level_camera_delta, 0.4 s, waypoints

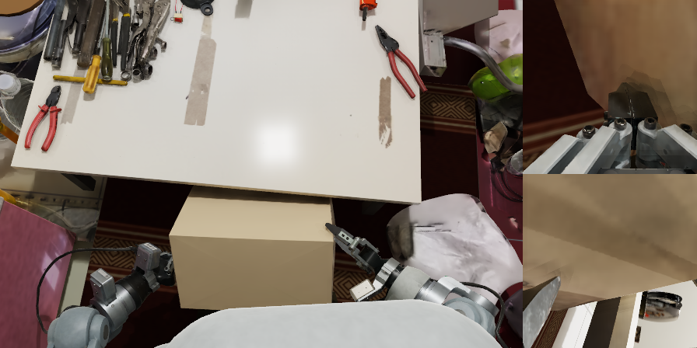R 138 911 174, -73 27 63, -28 -96 7, 101. L -154 1018 167, 61 47 64, 79 -39 -47, 0. Camera 901, 0 95 31, 100 0 0

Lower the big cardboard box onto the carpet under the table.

R486543481513498502500 L512532513486502496500
